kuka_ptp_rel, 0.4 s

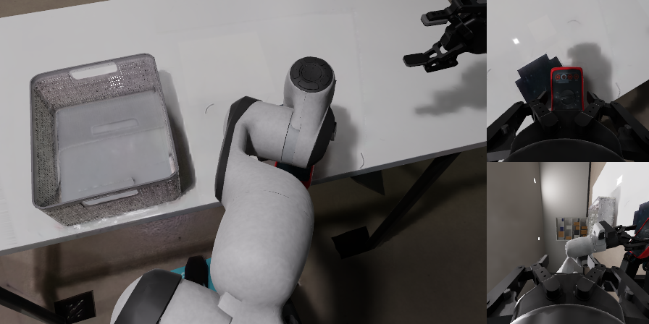R joints -53 47 32 -66 59 68 -63, 630 -384 372, 1 100 0, 0 0 -100, 85. L joints -49 54 20 -68 -18 137 -45, 681 -231 68, 28 -14 -95, -47 -88 0, 85. Camera 148 20 901, 50 -11 -86, -21 -98 0

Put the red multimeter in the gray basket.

L: PTP_REL {A1 0.19, A2 -0.05, A3 -0.27, A4 0.10, A5 0.33, A6 -0.11, A7 -0.17}
